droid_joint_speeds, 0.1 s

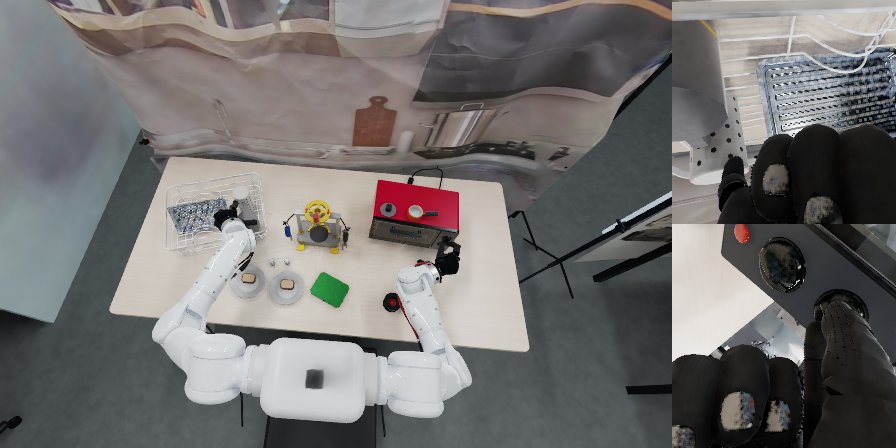R joints -83 -57 65 -81 24 25 -75, 519 -439 146, 100 3 3, -3 98 22, 3, tips 6 -150 185, 10 -157 177, -4 -127 90, 6 -125 86, 10 -126 69. L joints 66 -48 -57 -88 63 46 -36, 547 377 125, 20 -17 -97, 63 78 0, 91, tips -76 100 183, -70 219 183, -11 134 94, -1 132 79, 10 126 67. Camera -47 -36 1305, 46 2 -89, 7 -100 1

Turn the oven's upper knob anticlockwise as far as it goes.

[0.13, -0.06, -0.21, 0.35, -0.46, 0.06, -0.22, 1.00, 0.000, 0.000, 0.000, 0.000, 0.000, 0.000, 0.000, 0.000, 0.000, 0.000, 0.000, 0.000, 0.000, 0.000, 0.000, 0.00, 0.00, 0.00, 0.00, 0.00, 0.00, 0.00, 0.00, 0.000, 0.000, 0.000, 0.000, 0.000, 0.000, 0.000, 0.000, 0.000, 0.000, 0.000, 0.000, 0.000, 0.000, 0.000]
